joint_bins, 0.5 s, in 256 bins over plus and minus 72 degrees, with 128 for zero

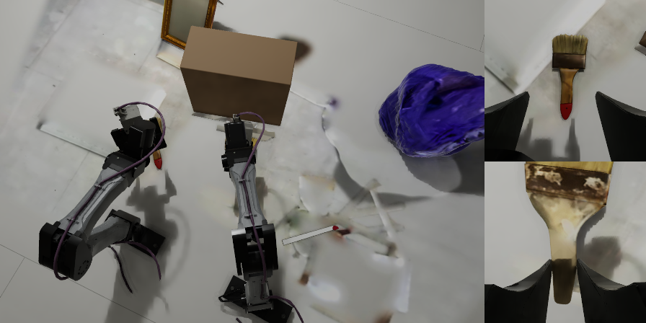R joints 35 113 90 -46 1 13, 344 22 96, 30 19 -93, 39 -92 -7, 32. L joints 5 63 41 -26 -30 -29, 274 324 142, 54 55 -64, 72 -70 0, 86. Camera 66 -144 1178, 26 14 -95, 46 -89 0

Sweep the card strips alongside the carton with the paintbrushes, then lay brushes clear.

115 113 129 117 128 110 0 128 128 128 128 128 128 254
